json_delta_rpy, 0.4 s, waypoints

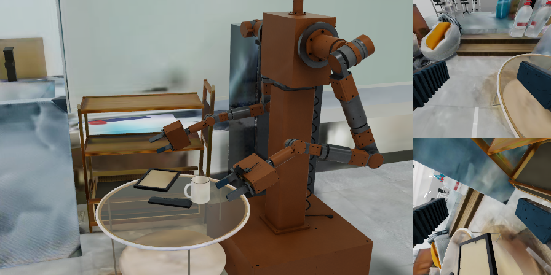R 484 -430 95, 90 -20 -39, -44 -43 -79, 88. L 457 395 233, 92 1 -40, 0 -100 -3, 88. Camera 987 1677 921, -32 -88 -34, -94 34 0

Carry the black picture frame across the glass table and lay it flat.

{"right": {"position": {"x": -4.8, "y": 36.0, "z": -61.7}, "rotation": {"roll": 12.3, "pitch": -13.2, "yaw": -5.1}}, "left": {"position": {"x": 0.0, "y": 0.1, "z": 0.0}}}
